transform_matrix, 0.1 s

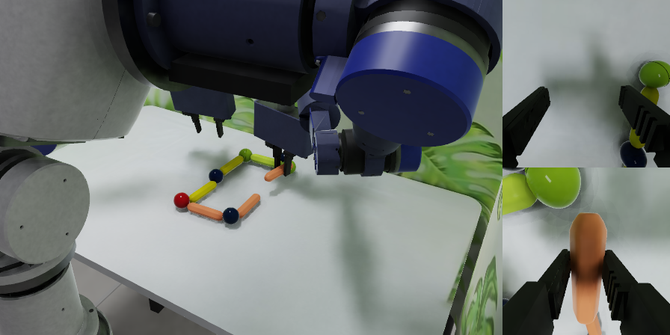R 522 -54 48, 0 2 -100, -26 -96 -2, 21. L 555 162 79, 25 2 -97, 8 -100 0, 53. Camera -346 -452 622, 75 41 -52, 48 -88 0
right matrix: 0.965 -0.263 0.002 0.522 -0.263 -0.965 0.020 -0.054 -0.003 -0.020 -1.000 0.048; gripper: 0.021
left matrix: 0.964 0.082 0.252 0.555 0.080 -0.997 0.019 0.162 0.253 0.001 -0.968 0.079; gripper: 0.053

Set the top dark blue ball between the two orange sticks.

right matrix: 0.967 -0.254 0.017 0.532 -0.254 -0.966 0.047 -0.097 0.004 -0.049 -0.999 0.064; gripper: 0.010
left matrix: 0.965 0.074 0.253 0.557 0.072 -0.997 0.016 0.162 0.253 0.003 -0.967 0.080; gripper: 0.054
